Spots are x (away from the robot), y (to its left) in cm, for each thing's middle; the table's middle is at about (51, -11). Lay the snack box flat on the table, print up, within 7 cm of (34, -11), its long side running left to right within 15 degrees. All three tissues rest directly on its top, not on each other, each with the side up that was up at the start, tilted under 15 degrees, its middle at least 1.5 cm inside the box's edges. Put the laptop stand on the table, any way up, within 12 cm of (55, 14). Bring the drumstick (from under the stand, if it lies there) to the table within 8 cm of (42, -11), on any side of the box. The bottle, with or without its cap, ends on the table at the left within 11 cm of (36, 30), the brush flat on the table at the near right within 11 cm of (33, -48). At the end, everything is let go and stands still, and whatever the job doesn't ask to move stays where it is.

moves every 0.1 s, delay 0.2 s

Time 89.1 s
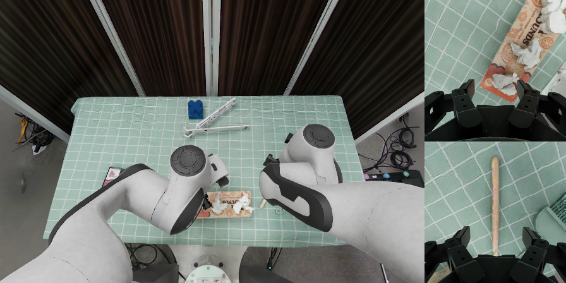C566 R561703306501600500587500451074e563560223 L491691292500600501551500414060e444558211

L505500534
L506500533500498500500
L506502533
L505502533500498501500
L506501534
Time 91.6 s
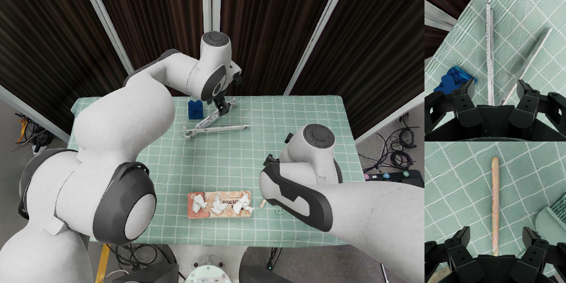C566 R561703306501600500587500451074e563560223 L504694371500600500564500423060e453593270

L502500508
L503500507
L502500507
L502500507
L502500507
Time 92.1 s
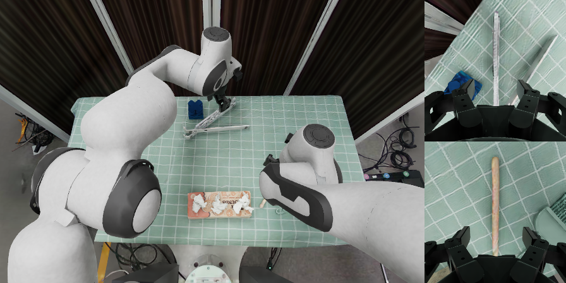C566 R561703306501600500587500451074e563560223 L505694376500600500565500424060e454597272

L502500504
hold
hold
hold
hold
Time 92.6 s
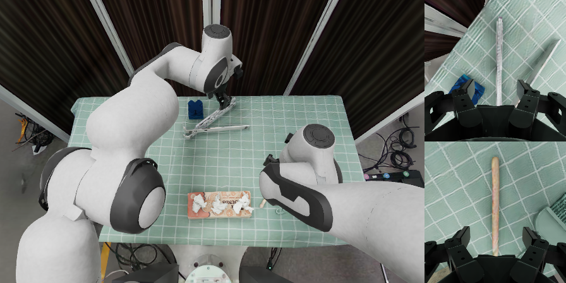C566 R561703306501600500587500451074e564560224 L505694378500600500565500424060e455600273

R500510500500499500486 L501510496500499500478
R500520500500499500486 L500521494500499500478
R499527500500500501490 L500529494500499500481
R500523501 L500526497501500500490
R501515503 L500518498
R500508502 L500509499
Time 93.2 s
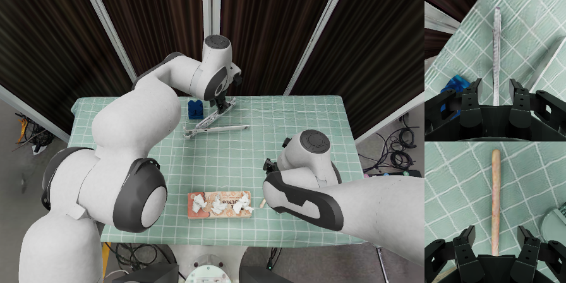C566 R560712306499600500588501452060e572563230 L505704376500600500565500424038e455601274

R500508501 L500508500
R501508501 L500508501
R500509501 L501511500
R500508502 L501510501
R500506502 L500507501
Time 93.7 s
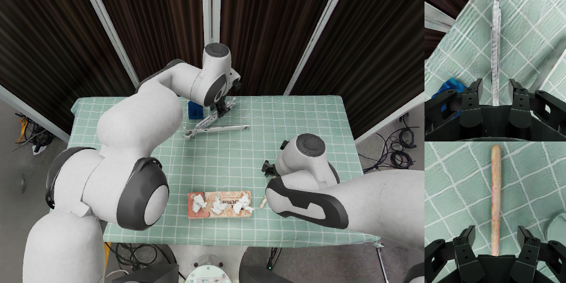C566 R560716306500600500588500452060e575566234 L505709375500600500565500424038e455603275

R500507502 L500507501
R501507501 L500507501
R501505501 L501507501
R500502501 L500503501
hold
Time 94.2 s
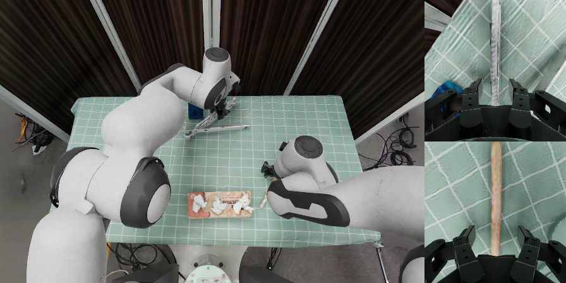C566 R560719306500600500588500452060e577567237 L505712375500600500565500424038e456604275

hold
hold
hold
hold
hold
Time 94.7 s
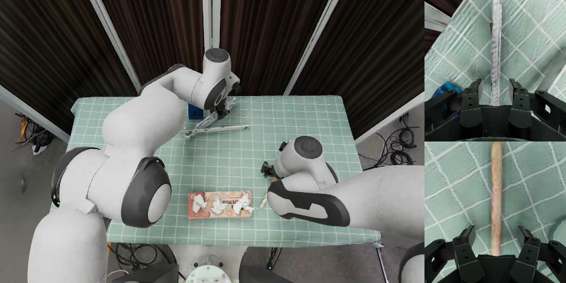C566 R560719306500600500588500452060e577568237 L505712375500600500565500424038e456605276

R500500500499499500460 L500500500500499500462
R500500500500499500460 L500500500500499500462
R499500501500500500460 L500500500500500500466
R499500500500500500460 L500500500500500500475
R500500499500500500464 L500500500500500500484
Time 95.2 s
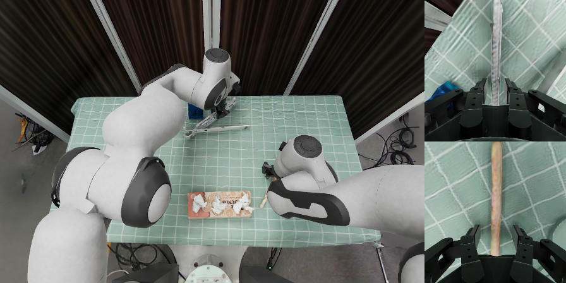C566 R560719306500600500588500452031e577568237 L505712375500600500566500425013e456605276

R500500500500500500473 L500500500500500500490
R500485500500500500483 L500484500500500500490
R500470500500500500487 L500468500500500500490
R501455499500500500487 L500453499
R499454497500500500487 L501452498
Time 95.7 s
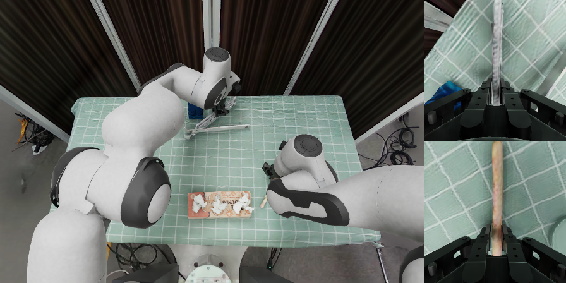C566 R560714307500600500588500452014e574566234 L505707376500600501566501425010e456603275

R498474497 L501476498
R500493497 L501495499
R500505498 L501506499
R502503500 L501502501
L500497501
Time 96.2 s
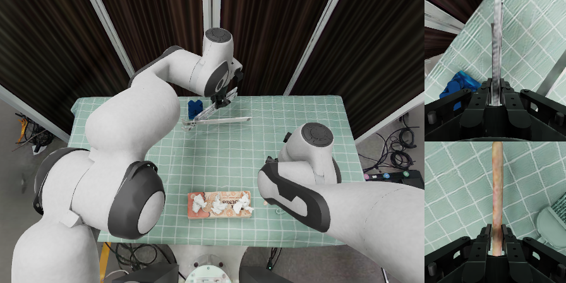C566 R560703306500600500588500452014e562560222 L505695375499600501566501425010e455597272

L500498500
hold
hold
hold
hold
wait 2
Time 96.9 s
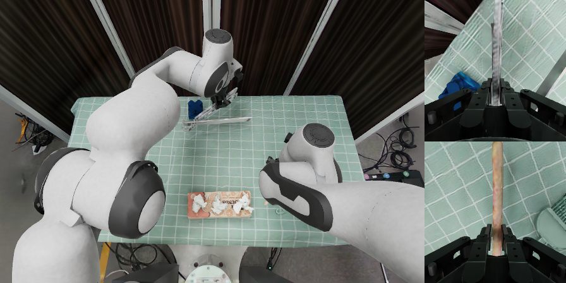C566 R560702306500600500588500452014e560559221 L505695375500600501566501425010e454595271

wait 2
R496488500500502500490 L489496495
R492477501500504500490 L478493491
R484471502499507499490 L469491487
R477475503499509500490 L469493486
R472487504500513501490 L472498485
R470493505500515500490 L471500485
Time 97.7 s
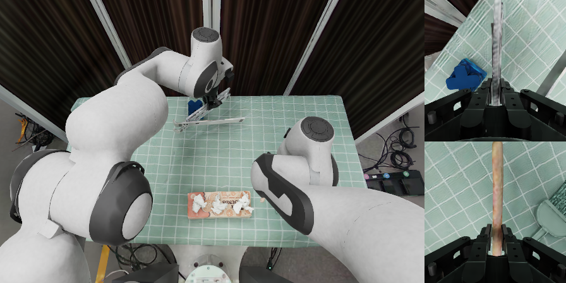C566 R553692307501600500581499441014e552558216 L493691371500600500566500425010e449588267

R466499505500516500490 L470501486
R466499506500516500490 L469500486
R468501506500516500490 L470500486
R468502506500516500490 L470500486
R467505507500516500490 L470501486500501500490
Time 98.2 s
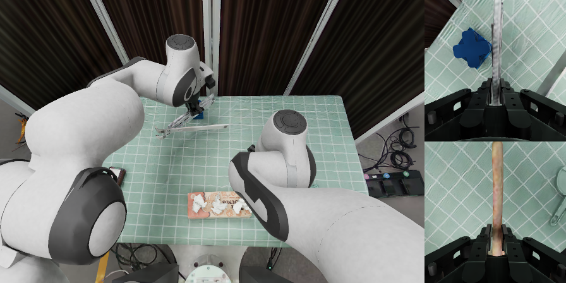C566 R538691309501600500562500422014e551559217 L478691364500600500566500425010e443580261

R469508507500516500490 L469501486
R470514507500515500490 L469500486
R472517507500514500490 L469500486
R474521506500513500490 L470502486
R475522507500512500490 L471505487
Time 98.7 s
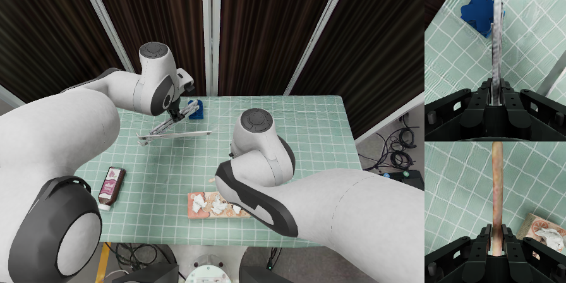C566 R520697312500600499535499406014e561563230 L461691357500600500565500424010e438574255

R476523507501512500490 L476515489
R476524507501512500490e495516530 L482523491
R480523505500510499490 L490529495
R483521504500508499490 L494526498
R488517505500506500490 L495519500
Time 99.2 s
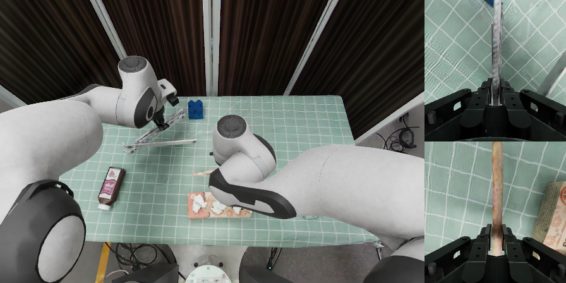C566 R508708313500600499516499401014e564569243 L451701352500600500565500424010e435573254

R495511504500503500490 L496509500
R498510503 L498508500
R498510502501501499490 L499510500
R497513501 L499513500
R498512501500501500490 L499511501
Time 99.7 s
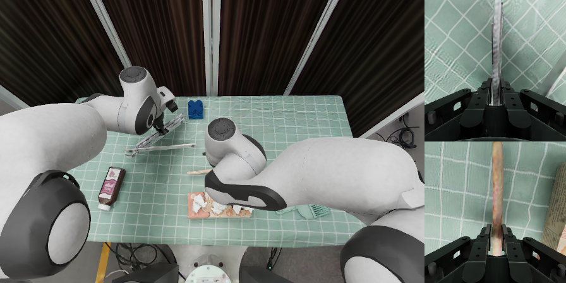C566 R506714314501600499511499401014e563573249 L450707351500600500565500424010e435576257

R499509502 L499507501
R499508502 L499506501
R498509501500501500490 L499508501
R499509501 L499508501
R499506502 L499504501
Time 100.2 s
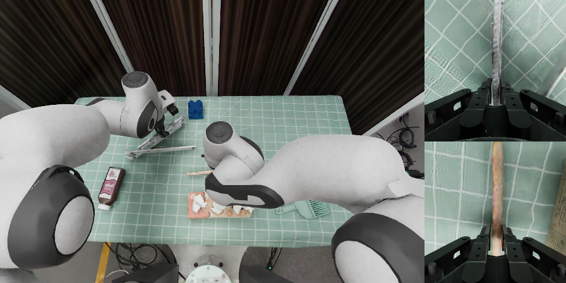C566 R505717314500600499510499400014e562575252 L450711351500600500565500424010e435577259

R500503502
R500502501
R500502500
R500502500
R500502500
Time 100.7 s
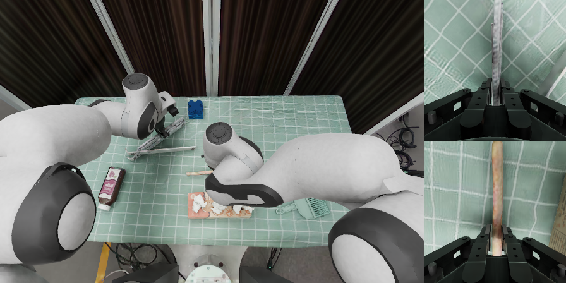C566 R505718315500600499510499400014e562576253 L450712352500600500565500424010e435578260

R501502501
R501502501
hold
hold
hold
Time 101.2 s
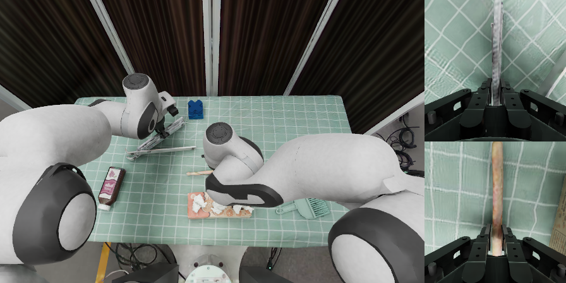C566 R505718315500600499510499400014e562576253 L449712351500600500565500424010e435578260

hold
hold
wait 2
R500500500500500500540 L500500500500500500540
R500500500500500500540 L500500500500500500540
R500500500500500500540 L500500500500500500538
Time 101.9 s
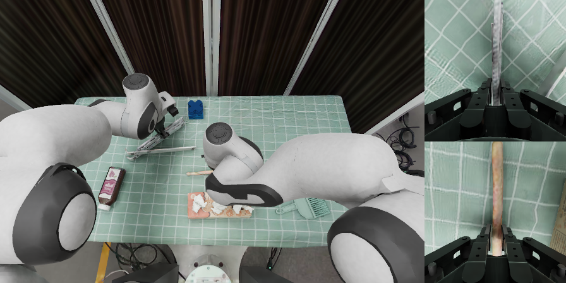C566 R505719315500600499509499400020e562576253 L449712352500600500565500424016e435578259

R500500499500500500535 L500501500500500500530
R500488499500500500526 L500491500500500500522
R500477499500500500517 L500481501500500500513
R501466499500500500507 L500471500500500500505
R501465498 L501471498
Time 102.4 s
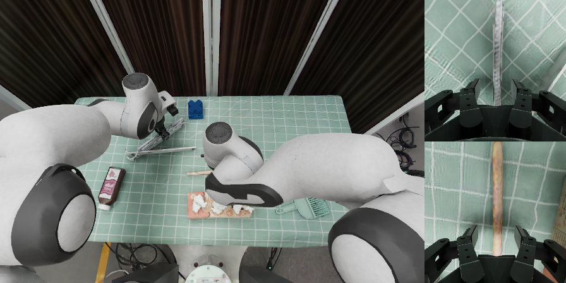C566 R505715315500600500509500400060e562575250 L449708352499600501565501424050e435576258

R500467497 L502473498
R501467497 L501474499
R501480497 L501484500
R501494497 L500495499
R501504497 L501504499
